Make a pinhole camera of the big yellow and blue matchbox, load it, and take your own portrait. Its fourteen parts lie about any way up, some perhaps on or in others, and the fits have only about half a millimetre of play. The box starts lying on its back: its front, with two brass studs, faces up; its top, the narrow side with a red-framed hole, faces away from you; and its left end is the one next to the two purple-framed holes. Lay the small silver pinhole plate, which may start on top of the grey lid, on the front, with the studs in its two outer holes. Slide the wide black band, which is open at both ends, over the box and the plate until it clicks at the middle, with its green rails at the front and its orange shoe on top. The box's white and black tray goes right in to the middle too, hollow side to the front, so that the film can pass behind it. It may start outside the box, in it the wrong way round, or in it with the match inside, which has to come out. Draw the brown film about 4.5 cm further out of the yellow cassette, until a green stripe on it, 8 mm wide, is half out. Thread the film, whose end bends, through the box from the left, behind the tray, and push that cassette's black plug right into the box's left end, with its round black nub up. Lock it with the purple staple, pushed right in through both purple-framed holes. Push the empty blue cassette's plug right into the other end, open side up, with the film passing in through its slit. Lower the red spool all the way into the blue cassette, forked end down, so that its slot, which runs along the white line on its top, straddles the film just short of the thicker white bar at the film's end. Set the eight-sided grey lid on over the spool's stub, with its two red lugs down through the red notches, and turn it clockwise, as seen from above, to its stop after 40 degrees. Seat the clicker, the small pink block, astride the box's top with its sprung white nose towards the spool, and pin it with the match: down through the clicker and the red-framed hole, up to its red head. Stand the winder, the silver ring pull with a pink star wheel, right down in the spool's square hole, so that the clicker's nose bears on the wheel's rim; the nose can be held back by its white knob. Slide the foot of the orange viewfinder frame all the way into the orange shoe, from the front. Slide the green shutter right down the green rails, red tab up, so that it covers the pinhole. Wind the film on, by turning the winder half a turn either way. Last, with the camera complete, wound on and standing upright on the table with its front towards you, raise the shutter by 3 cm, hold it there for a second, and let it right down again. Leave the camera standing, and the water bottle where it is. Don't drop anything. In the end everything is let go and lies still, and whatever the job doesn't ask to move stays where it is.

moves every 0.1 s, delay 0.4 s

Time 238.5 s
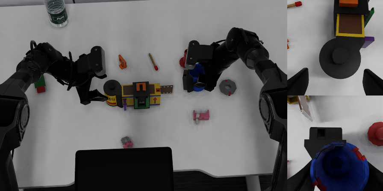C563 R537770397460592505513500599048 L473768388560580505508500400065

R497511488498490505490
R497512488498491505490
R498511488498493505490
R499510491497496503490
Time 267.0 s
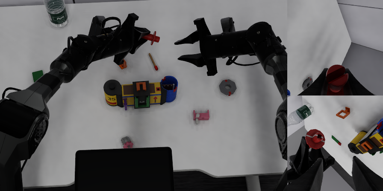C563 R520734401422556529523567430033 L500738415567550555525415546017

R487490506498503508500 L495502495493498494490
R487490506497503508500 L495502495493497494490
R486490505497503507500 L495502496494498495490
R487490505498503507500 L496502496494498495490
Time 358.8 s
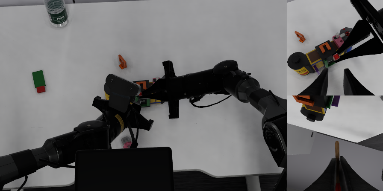C563 R498746372413550504511527404004 L494735363532566568590501456018

R501504500
R501503500
R501502500
hold
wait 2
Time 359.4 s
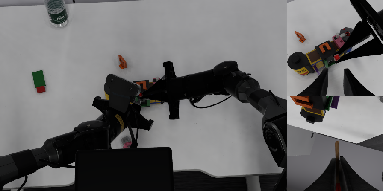C563 R499747371414550505510527404004 L494735363532566568590501456018

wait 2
L503505505499500501500
L506509509
L506510511499500502500
L504514511499500503500
L502513511499499503500
L502513510
L501510508
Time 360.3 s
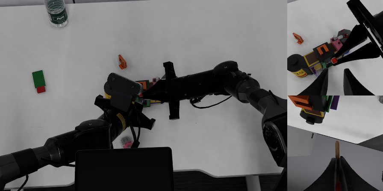C563 R499747372414550505510526404004 L497735364533566567590500455018

L501510508
L501511508
L501512509
L501511508
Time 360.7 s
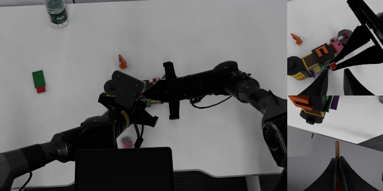C563 R499747372414550505510526404004 L498737367532567567589502455018

L500509506
L499507505
L498506504
L498506503
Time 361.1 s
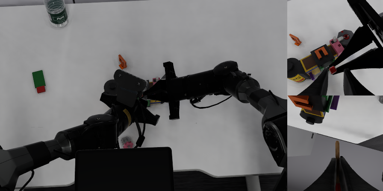C563 R499747372414550505510526404004 L499739368532567567589502455018

L498506503
L498507503
L498505503
L499503501
hold
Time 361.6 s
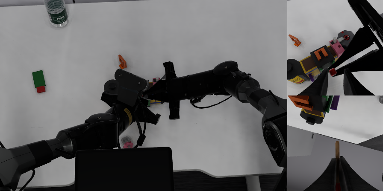C563 R499747372414550505510526404004 L499739369532567567590502456018

hold
L500500500500500500483
L500501500500500500483
L500500500500500500492
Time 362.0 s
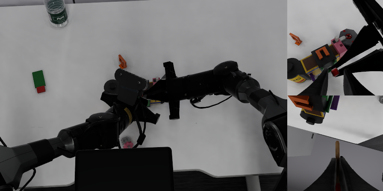C563 R499747372414550505510526404004 L498741369531567567590502456018

L500500500500501500492
L500500500500501500492
hold
hold
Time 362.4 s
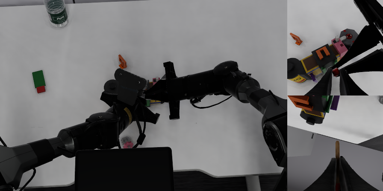C563 R499747372414550505510526404004 L498741370531567567590502456009

hold
hold
R499500500500500500514
R499500500500500500510
R499500500500500500506
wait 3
R508495499
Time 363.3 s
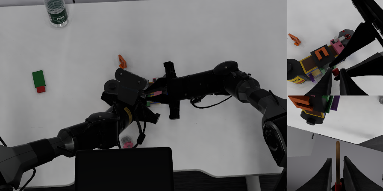C563 R499747372414550505510526404014 L499741370532567567589502455009

R514492499
R517490498
R513491497
R512491496
R511492496
R511492496
R511492496
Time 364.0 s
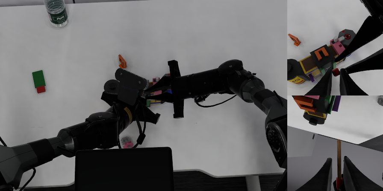C563 R502745372414551506509526404014 L499741370532567567589502455009

R510493496
R510493496
R510493497
R507494497
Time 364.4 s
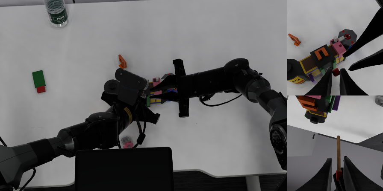C563 R505744372414551505509526404014 L499741370532567567589502455009

R505496497
R503497497
R503497498
R502497498
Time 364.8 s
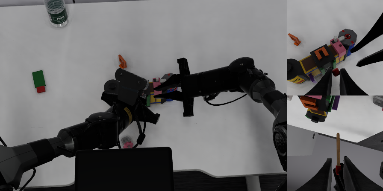C563 R508742372414551505509526404014 L499741369532567567589502455009

R502497498
R502497498
R501498499
R501499499
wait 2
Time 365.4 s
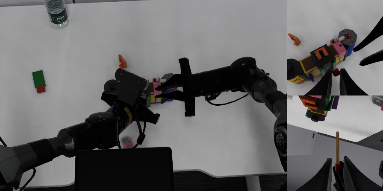C563 R508742371414550505510526404014 L499741369532567567589502455009

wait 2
R514503505503502500519 L509502511494499502492
R527505510507504500519 L517504523489498505492
R527504511507504500509 L518505524488499505492
R528504512509503500520 L519508524487499506492
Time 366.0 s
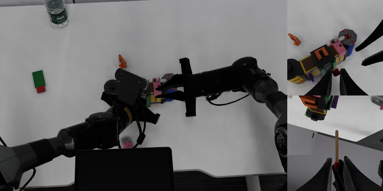C563 R508741371414550505510526404014 L499741369532567567589502455009

R527502511509503501519 L519508525487500506492
R527502511509503501510 L520507524488500505492
R517501508506502501500 L513506516491500504492
R514500507505501501520 L509507511494500503492
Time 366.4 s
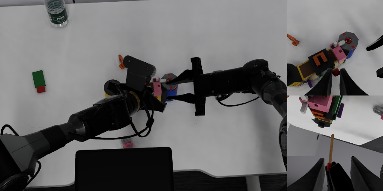C563 R516743374414550511506530405036 L502741376528575560590501457009

R512500506505501501519 L507507509495500502492
R513501507505502501509 L507506509496500502492
R511502506504502501500 L506506508497500501492
R509501505503501502500 L506505507498500501492
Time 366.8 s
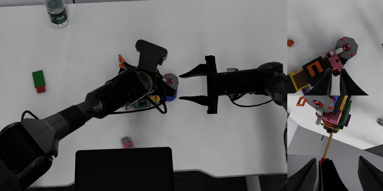C563 R524744377415549517503538407060 L507743383523584550591500458009

R507501505503501502500 L505505506498500501492
R507501505 L505504506
R507502505502501501500 L505504506498500501492
R506503505 L505504506
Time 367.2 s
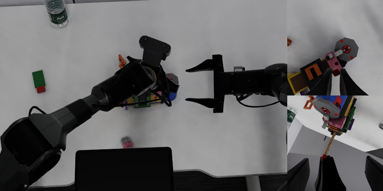C563 R528744379415548521501541409068 L509745385522586547591500459009

R504502504 L504503505
R501502503 L503502504
R500501502 L502502503
R499502502 L502502503
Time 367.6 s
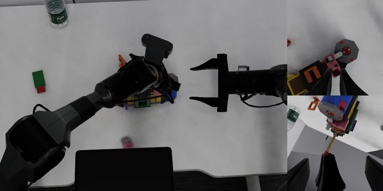C563 R531744380415547523500543410068 L509746386520587545591500459009

R499502502 L502502503
R499502502 L502501503
R499501502 L502500502
hold
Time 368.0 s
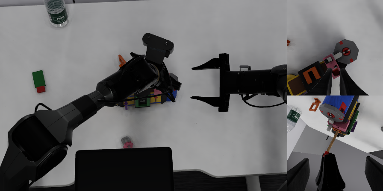C563 R532744380415547523500543410068 L510746386520587545591500459009

hold
hold
hold
hold
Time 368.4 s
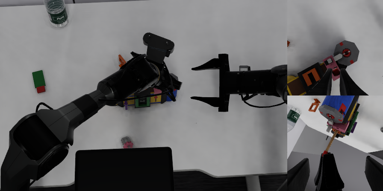C563 R532745380414546523500544410068 L510746387520587545591500459009

L500502500
L501504500
L501505500
L501507500
L500508500
L500509499
L499508499
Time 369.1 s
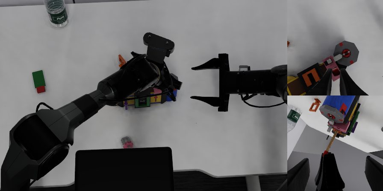C563 R531745380414546523499544410068 L510747387520587545591500458009

L499505499
L499504499
L499503500
L499503500
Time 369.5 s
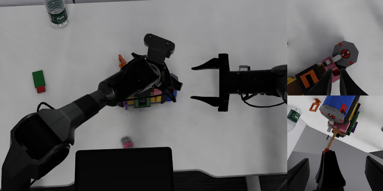C563 R531745380414546523499544410068 L511748387521587545591500458009

L499503500
L499502500
hold
hold
hold
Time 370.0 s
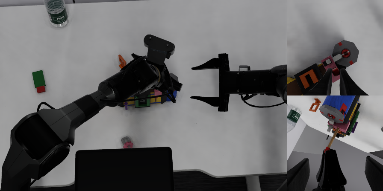C563 R531745381414546523499544410068 L511749387521587545591500458009

L499503500
L499505500
L499507500
L500509500
L500510500
L500509500
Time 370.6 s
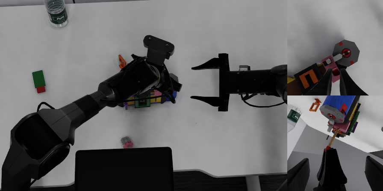C563 R531745381414546523499544410068 L510749387521587545591500458009

L500506500
L500503500
hold
hold
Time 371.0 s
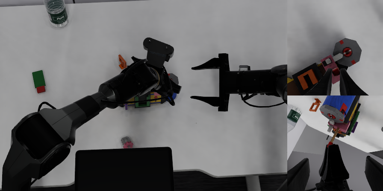C563 R531745381414546523499544410068 L510752387521587545591500458009

L500507500
L499511500
L499511500
L500510500
L500509500
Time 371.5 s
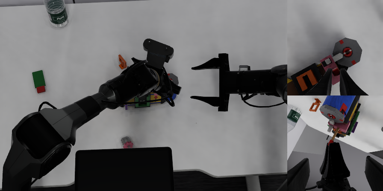C563 R531745381414546523499544410068 L510753387521587545591500458009

L500509500
L500508500
L500508500
L500508500
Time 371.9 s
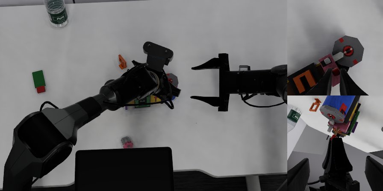C563 R531745381414546523499544410068 L510757387521587545591500458009

L500506500
L500503500
hold
hold
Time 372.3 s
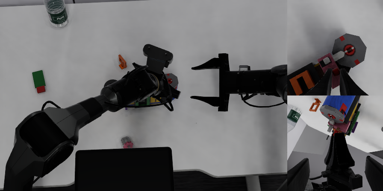C563 R531745381414546523499544410068 L510759387521587545591500458009

hold
L499500500500500500514
L500500500500500500505
hold
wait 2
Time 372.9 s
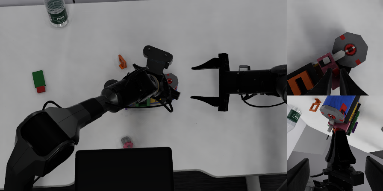C563 R531745381414546523499544410068 L510760387521587545591500458011

hold
hold
L498490497
L496481493
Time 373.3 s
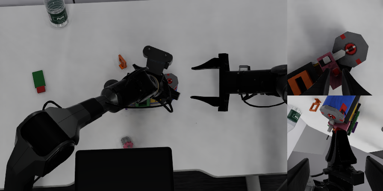C563 R531745381414546523499544410068 L510761387520587544591500458014

L494473489
L492467487
L494476489
L498486491
L500493493
L501495494
L501495494
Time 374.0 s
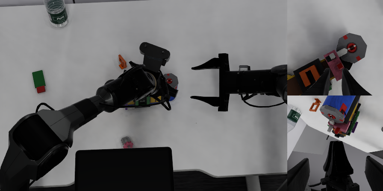C563 R531745381414546523499544410068 L508753385520587546592500460014

L501495494
L501496496
L500497497
L500499499
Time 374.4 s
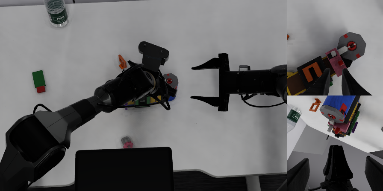C563 R531745381414546523499544410068 L507752385519587545592501460014

hold
hold
hold
L495506493495495501500
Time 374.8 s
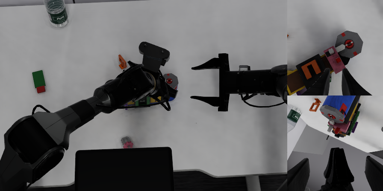C563 R531745381414546523499544410068 L508751384520587545591500459014

L489511487490489501500
L485516482486485501506
L483518480484482500505
L482520479484482500506
L481520479484481501500
L480519480484481501505
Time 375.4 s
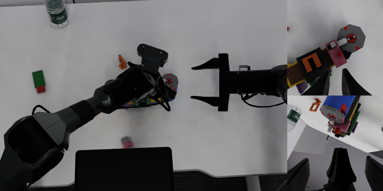C563 R531745381414546523499544410068 L506753381517590541593499464015

L480519480484481501500
L479520480484481501505
L479520480484480501500
L479519481485480501505
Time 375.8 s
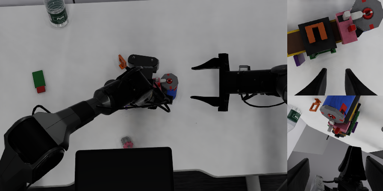C563 R531745381414546523499544410068 L501759372510596526599494485023

L480519480484481501500
L481517482485482501505
L483515484487484501500
L485513486489486502500
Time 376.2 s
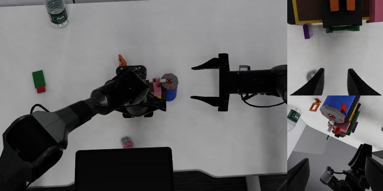C563 R531745381414546523499544410068 L496764365507599511600493506029

L489510491493491502500
L491508493494492501500
L491509494494493501500
L491509493493492501500
